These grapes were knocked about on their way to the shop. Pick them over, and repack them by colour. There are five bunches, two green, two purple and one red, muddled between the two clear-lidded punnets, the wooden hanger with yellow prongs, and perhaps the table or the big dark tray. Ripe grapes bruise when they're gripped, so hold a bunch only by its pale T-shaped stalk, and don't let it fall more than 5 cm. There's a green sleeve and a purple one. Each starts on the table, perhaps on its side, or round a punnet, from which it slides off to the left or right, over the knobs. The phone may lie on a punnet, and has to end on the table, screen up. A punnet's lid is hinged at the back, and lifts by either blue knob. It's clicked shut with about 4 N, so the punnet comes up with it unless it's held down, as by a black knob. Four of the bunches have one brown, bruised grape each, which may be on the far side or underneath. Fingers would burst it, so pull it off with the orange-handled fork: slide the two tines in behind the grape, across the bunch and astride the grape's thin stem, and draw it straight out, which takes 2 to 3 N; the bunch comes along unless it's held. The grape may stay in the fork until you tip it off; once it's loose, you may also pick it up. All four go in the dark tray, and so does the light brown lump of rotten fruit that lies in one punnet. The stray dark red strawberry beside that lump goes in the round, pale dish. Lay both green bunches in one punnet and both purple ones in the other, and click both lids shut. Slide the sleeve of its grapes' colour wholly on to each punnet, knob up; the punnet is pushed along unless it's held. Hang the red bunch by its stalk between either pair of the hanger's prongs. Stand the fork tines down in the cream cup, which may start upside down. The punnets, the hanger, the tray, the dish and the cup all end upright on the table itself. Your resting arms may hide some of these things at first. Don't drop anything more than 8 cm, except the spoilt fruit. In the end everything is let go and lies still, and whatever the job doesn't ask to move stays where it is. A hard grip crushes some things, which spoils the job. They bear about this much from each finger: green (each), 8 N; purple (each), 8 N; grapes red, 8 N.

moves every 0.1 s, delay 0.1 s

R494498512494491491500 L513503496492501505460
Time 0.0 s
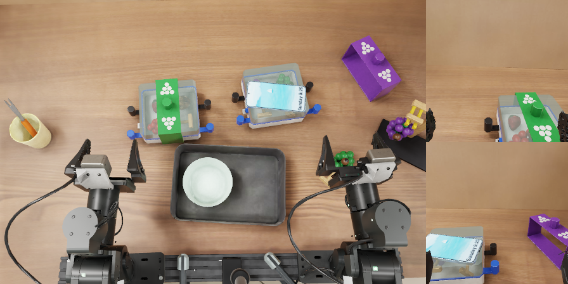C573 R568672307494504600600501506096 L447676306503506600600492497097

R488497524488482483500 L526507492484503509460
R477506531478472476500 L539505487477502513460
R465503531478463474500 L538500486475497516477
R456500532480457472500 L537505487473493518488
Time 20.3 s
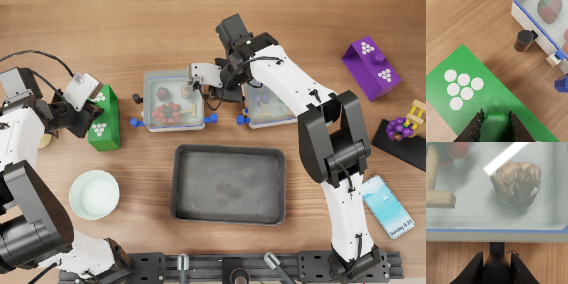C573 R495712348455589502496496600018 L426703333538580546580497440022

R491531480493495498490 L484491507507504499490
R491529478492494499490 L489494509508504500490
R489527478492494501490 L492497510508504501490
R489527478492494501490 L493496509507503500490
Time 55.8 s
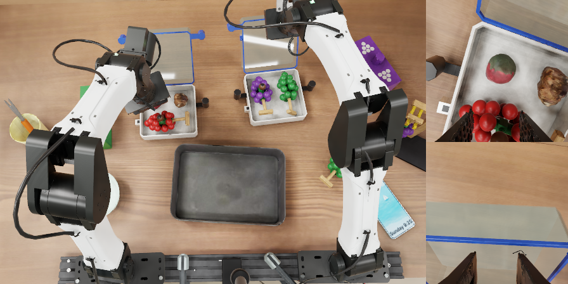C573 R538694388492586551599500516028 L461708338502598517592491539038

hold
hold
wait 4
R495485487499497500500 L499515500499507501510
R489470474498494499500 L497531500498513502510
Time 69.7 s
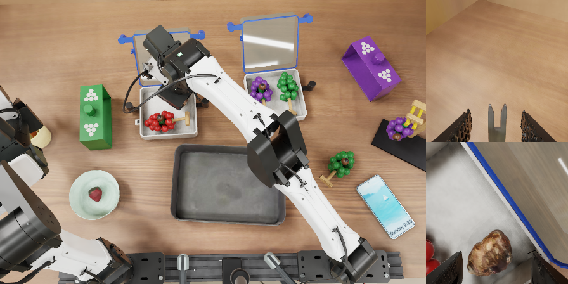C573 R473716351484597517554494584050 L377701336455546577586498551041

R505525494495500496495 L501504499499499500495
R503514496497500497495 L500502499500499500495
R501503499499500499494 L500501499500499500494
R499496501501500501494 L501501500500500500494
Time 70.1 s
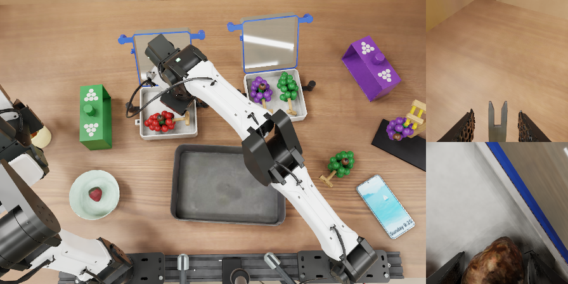C573 R475723349489599512554496584043 L377702336455547576586498551035

R498495502501500501494 L501501500500500500494
R499496501501500501494 L501501500500500500494
R499496501501500501494 L501501500500500500494
R500496501501500501494 L501501500500500500494
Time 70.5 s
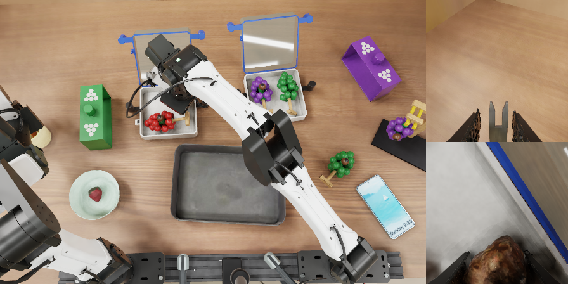C573 R475723349488598513554495584036 L377702336455546576586498551026

R500496500500500500494 L502501500500500499494
R501496499500500500494 L502502499500500499494
R500496500501500500495 L502502499500500499494
R500496500501500500495 L502502499500500499494
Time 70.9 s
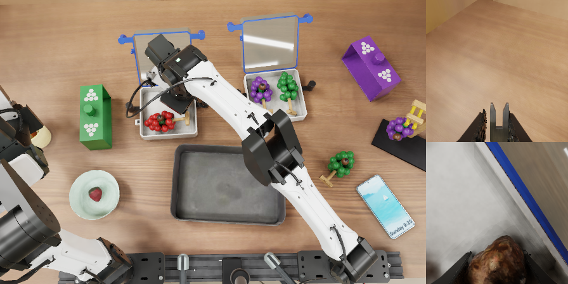C573 R475723349488598513554496584034 L377702336455546576586499551017

R500496500500500500507 L502502499500500499494
R500496500 L502502499500500499495
R499496501 L501502499500500500495
R498496502 L501502499500500500495
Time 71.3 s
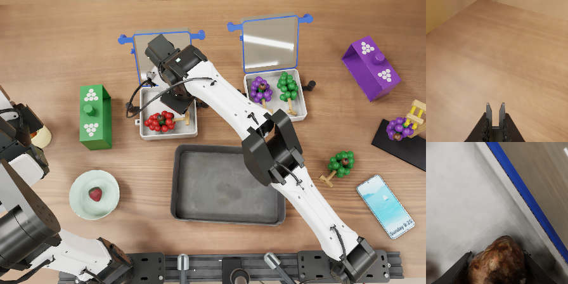C573 R475723348489599512554496584034 L377702336455546577586499551012

R498497502 L501502499499500499495
R498499502 L501502500499500499507
hold
hold
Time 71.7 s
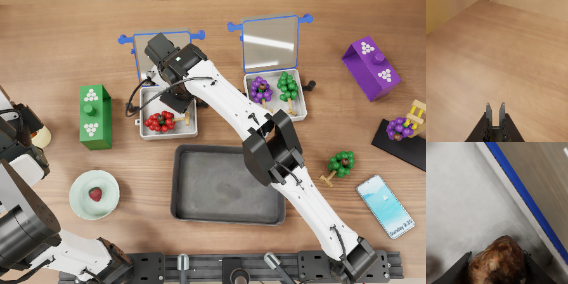C573 R475721349488598513554495584034 L377701336455546577586499551012

R500503500
R501505499
R501505499
R501506499
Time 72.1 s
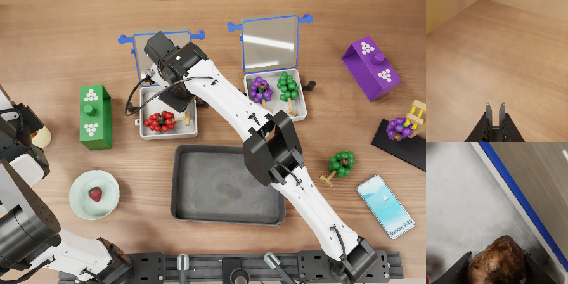C573 R474721349487598514554495584034 L377702336455546577586498551012

R501506499
R501505499
R501505499
R501503499
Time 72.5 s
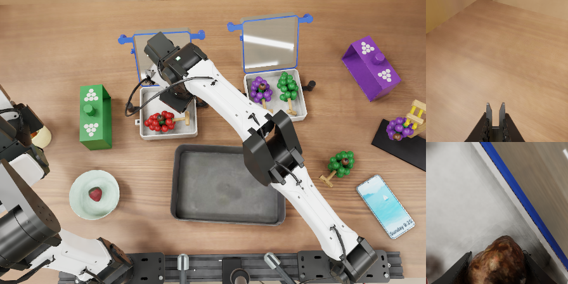C573 R474721349488598513554495584034 L377702336455546576586498551012

R500502499
R501502499
hold
R501502499
R501502499
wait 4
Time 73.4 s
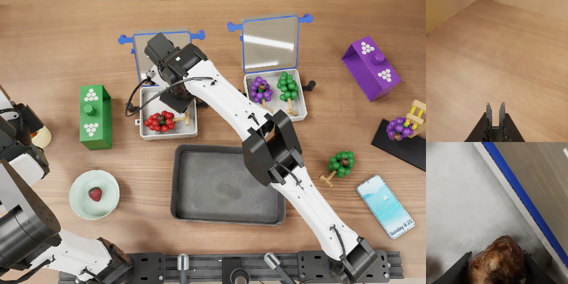C573 R475722349488598513554496584034 L377702336455546576586498551012

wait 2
R500479500504500504500 L500485499501500501500
R500458500508500507500 L500470499
R504434493509499508500 L499456502503500503500
R505415490511499510500 L495442508506500505500
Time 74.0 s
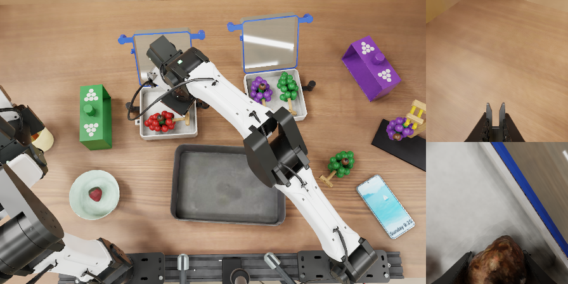C573 R476720347487598515554495584034 L379702333458553573586497551012

R516417473509497508500 L490421513509499508500
R529429454506495505500 L486405515511499510500
R541452438501495501500 L484400514512498510500
R546468434500495500500 L485404511511497509500
